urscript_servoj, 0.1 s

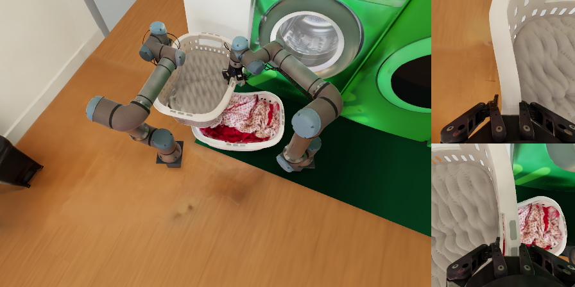R joints 129 -87 90 -96 -87 -128, 319 28 503, 1 9 -100, -22 -97 -8, 37. L joints 69 -105 104 -90 -90 -187, 408 409 503, 0 1 -100, -22 -97 -1, 41. Camera -606 59 1699, 41 4 -91, 4 -100 -3
servoj([2.2475, -1.5207, 1.5687, -1.6813, -1.5182, -2.2263]) # right
rq_move(146) # right
servoj([1.2109, -1.8242, 1.8192, -1.5695, -1.5680, -3.2661]) # left
rq_move(136) # left

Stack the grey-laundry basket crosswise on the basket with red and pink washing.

servoj([2.1043, -1.7555, 1.7811, -1.6580, -1.5015, -2.4389]) # right
rq_move(255) # right
servoj([0.9206, -1.9278, 1.8900, -1.5417, -1.5733, -3.6194]) # left
rq_move(253) # left
